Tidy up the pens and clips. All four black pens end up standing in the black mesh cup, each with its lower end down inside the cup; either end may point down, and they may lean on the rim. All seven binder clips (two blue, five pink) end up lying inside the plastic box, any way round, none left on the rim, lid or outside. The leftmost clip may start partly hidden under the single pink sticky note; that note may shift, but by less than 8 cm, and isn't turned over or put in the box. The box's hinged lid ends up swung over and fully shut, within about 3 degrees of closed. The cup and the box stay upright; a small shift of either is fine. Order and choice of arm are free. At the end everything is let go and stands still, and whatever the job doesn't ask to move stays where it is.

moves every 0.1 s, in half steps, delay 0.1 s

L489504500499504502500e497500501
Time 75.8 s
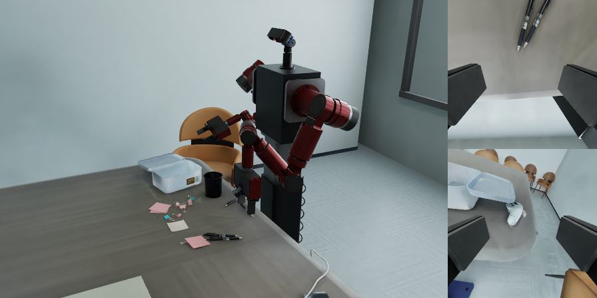C520 R466691814413538468456473586077e591658860 L522692606499600503463497593078e565670619

L461516502500512504500e493498506
L430530506501524509500e486494510
L410542507500532513500e482492515
L402550506497536514500e481492516
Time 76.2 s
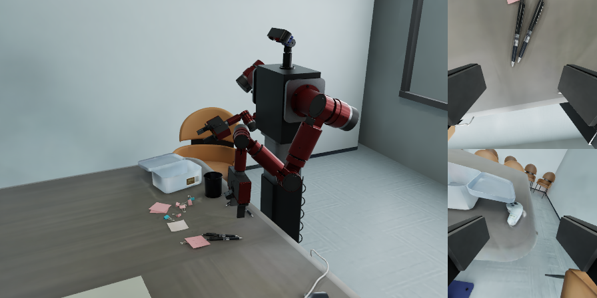C520 R466691814413538468456473586077e591658860 L511697607494600503476495597078e564669621

L402552506494538515500e479490518
L414548507493538512500e481490516
L434540505493530508500e484492513
L461524502496518505500e491494507
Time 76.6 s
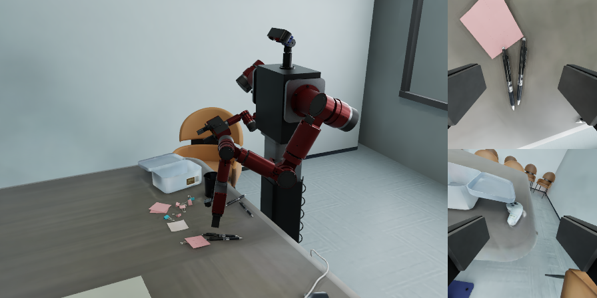C520 R466691814413538468456473586077e591658860 L489708608484599502507499600078e560667624

L487508501499506502500e497498503
hold
hold
hold
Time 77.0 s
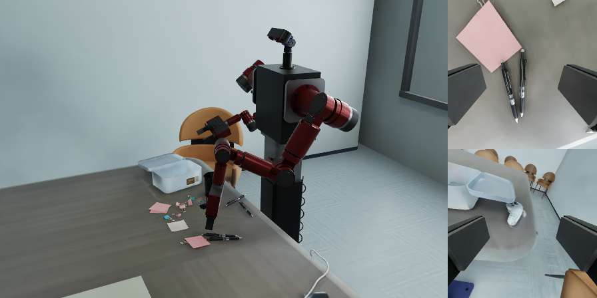C520 R466691814413538468456473586077e591658860 L488709608483598502510500600078e559667625

hold
L497510501499500502460
L496520500499500502460
L497524501500500500461
L497524501499500497480
